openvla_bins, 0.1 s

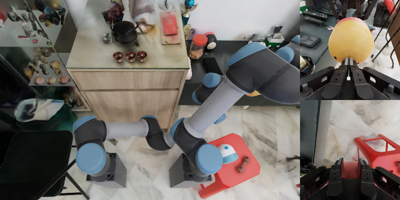R 694 -101 1035, -11 63 77, 25 77 -59, 30. L 550 -70 1020, 85 12 52, 26 76 -59, 1. Camera 1104, 2 -51 -86

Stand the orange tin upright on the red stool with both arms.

129 131 128 127 129 130 91 128 130 128 127 129 130 0
